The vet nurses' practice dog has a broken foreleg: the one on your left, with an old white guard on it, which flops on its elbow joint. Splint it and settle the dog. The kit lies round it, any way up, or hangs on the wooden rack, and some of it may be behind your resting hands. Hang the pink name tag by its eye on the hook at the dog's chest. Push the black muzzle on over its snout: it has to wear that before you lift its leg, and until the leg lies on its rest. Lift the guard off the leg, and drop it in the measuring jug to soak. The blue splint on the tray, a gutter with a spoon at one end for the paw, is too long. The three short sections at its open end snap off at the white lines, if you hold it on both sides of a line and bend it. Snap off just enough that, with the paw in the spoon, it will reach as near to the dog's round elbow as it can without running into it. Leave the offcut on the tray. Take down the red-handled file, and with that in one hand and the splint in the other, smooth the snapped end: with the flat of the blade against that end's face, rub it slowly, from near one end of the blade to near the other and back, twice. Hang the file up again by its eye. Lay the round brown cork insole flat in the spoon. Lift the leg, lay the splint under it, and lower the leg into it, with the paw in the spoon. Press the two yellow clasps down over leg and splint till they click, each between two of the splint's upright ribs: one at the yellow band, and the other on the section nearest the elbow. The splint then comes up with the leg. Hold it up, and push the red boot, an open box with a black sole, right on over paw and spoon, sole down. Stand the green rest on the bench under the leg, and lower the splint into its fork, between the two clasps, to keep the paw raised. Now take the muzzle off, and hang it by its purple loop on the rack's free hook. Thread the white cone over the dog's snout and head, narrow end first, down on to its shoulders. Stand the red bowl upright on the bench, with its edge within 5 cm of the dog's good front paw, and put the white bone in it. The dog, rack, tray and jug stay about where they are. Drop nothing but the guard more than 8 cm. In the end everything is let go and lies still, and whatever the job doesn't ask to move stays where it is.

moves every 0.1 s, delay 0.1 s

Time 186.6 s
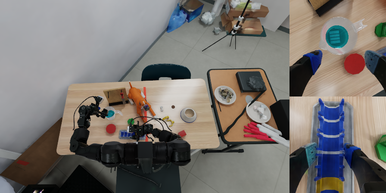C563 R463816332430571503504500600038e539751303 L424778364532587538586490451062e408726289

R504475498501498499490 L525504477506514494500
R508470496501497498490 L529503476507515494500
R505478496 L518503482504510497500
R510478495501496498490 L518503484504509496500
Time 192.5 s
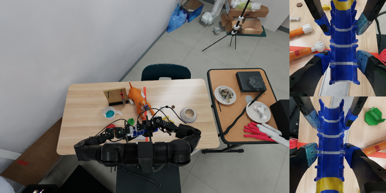C563 R487787328451587497486495599038e562739307 L483789327587547515513507401038e410731288

hold
L499500501500500499490
L499501501500500498490
L499501500500500495490
L499501500501500493490
L499503500501500491490
L499503501501501490490
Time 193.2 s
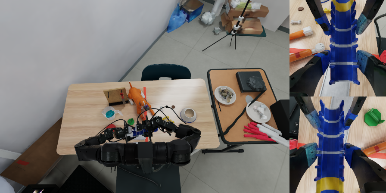C563 R487787328450587497486495599038e562739307 L483789327590541515513507401038e411732288

L499504501501501489490
L500504500501500489490
L499504500500500489490
L499503500500501489490
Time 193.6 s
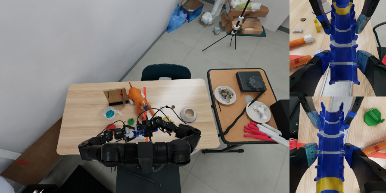C563 R487787328450587498486495599038e562739307 L483789327595526515513507401038e414736289

L497504500500501491490
L495505500501500492490
L491505499500500495490
L488506499500500498490
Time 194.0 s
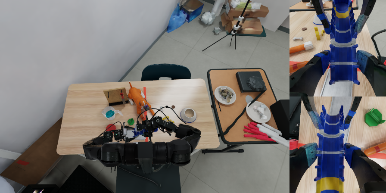C563 R487787328450586497486495599038e562739307 L482790327598512514514507401038e418740291

L488506500
L493502499
L495500499
L495500499
